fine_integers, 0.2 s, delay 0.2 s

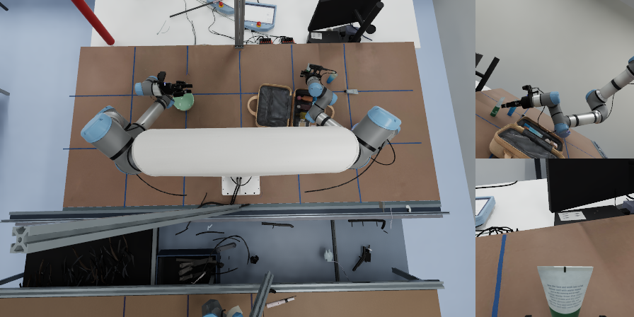R 708 -502 92, 75 -17 -64, -23 -97 -1, 64. L 499 298 296, -1 -100 0, -87 1 50, 57. Camera -175 29 1620, 18 0 -98, -3 -100 0
70779,-50153,9230,27473,-3276,12805,6413,49895,29835,29647,14056,-8227,8097,5664

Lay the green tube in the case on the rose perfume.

72988,-50639,7283,27482,-3295,12794,6473,49898,29830,29650,14075,-8231,8088,5659
